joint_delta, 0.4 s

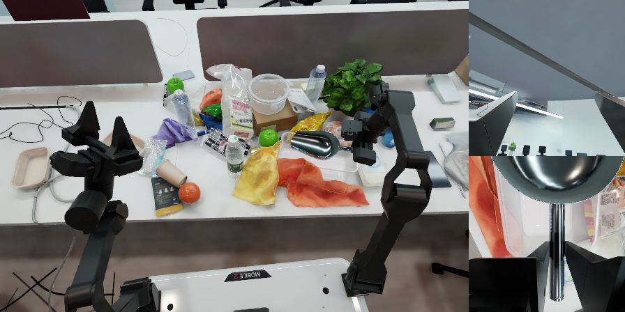R joints -13 116 114 -84 -6 -85, 391 -385 146, 9 9 -99, 95 -32 6, 14. L joints 6 66 45 81 21 -40, 285 276 507, 50 -31 81, -63 -77 9, 85. Camera -80 45 876, 55 -3 -83, -8 -100 -2

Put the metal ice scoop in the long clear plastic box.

R534569563450557513486 L500500500500500500499
